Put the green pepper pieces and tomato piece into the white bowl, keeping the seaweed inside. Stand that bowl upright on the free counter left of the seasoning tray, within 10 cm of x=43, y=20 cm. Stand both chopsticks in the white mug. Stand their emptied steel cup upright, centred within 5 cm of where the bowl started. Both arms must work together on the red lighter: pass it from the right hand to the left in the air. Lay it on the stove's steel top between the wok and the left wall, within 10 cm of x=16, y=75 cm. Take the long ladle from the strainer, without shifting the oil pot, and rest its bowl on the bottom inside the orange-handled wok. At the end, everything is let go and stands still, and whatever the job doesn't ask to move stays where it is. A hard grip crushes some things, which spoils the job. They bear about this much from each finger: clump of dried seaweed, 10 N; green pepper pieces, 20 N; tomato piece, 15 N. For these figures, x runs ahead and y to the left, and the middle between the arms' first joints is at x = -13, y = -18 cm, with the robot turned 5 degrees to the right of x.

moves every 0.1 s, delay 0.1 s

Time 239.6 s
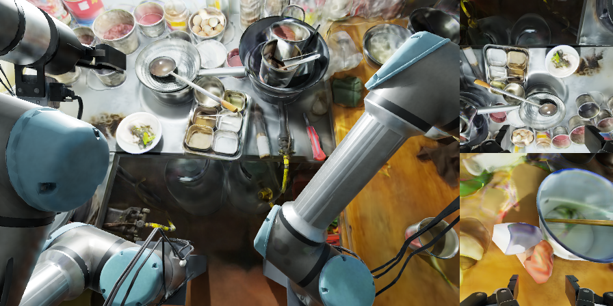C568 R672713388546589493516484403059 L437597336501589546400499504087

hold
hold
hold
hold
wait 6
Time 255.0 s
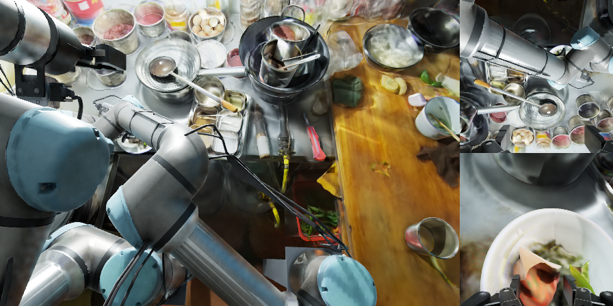C568 R399733370533589533588484456054 L437597336501589546400499504087

R500443468499498501500
R517442460499497501500
R543448450497495501500
R563454444497493501500
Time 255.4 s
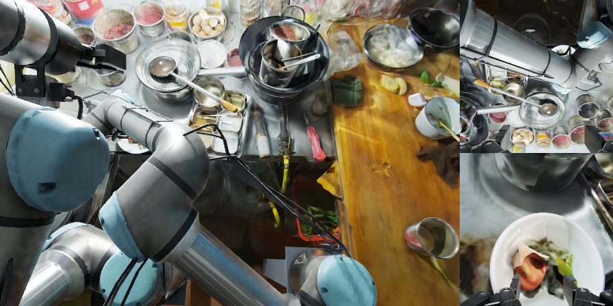C568 R398720363532589533589484457054 L437597336501589546400499504087

R577459440496492502500
R586462438496492502500
R593466440495492502500
R597468441495492502500
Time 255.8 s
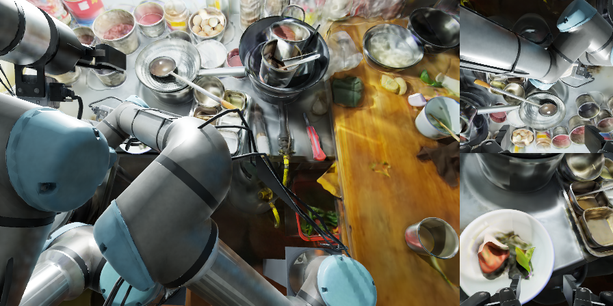C568 R414709350529590532592484463054 L437597336501589546400499504087

R602474448495492502500
R605479454495492502500
R610488466495492502509
R612495475495492502509
